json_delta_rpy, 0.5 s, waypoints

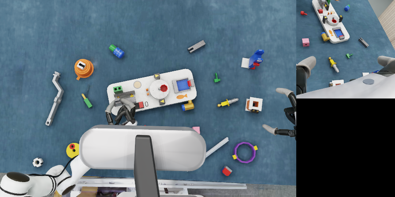R 307 -315 241, 42 72 -54, 90 -26 35, 98, tips -5 66 147, -11 154 151, -14 79 81, -30 80 71, -46 83 61. L 346 142 102, 94 22 -27, 22 -98 -1, 17, tips -1 93 120, 21 111 145, 18 80 82, 34 81 71, 54 79 71. Camera 199 41 1120, 15 0 -99, 1 -100 0

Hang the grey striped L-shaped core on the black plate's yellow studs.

{"left": {"position": {"x": 2.8, "y": -3.6, "z": 6.5}, "rotation": {"roll": 0.5, "pitch": -0.1, "yaw": -0.5}, "grip": 0.00, "index": {"index_x": 0.0, "index_y": -0.4, "index_z": -0.2}}}
